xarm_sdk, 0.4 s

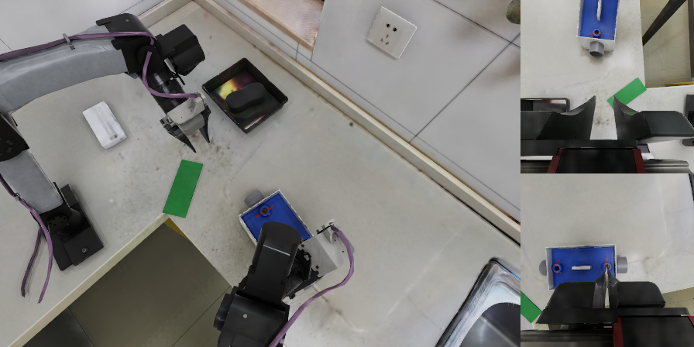R 386 -121 130, 71 -5 -70, -9 -100 -2, 2. L 365 211 167, 4 -73 -68, -100 -5 0, 35. Camera 284 -114 725, 24 30 -92, 79 -61 0
right.set_servo_cartesian([386.0, -121.1, 129.7, -178.0, -45.5, -6.8])
right.set_gripper_position(18)
left.set_servo_cartesian([365.3, 211.2, 167.2, -179.6, -47.3, -87.4])
left.set_gripper_position(341)

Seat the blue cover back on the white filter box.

right.set_servo_cartesian([389.7, -127.0, 156.7, -175.7, -48.8, -9.3])
right.set_gripper_position(0)
left.set_servo_cartesian([365.3, 211.2, 167.3, -179.5, -47.4, -87.5])
left.set_gripper_position(340)
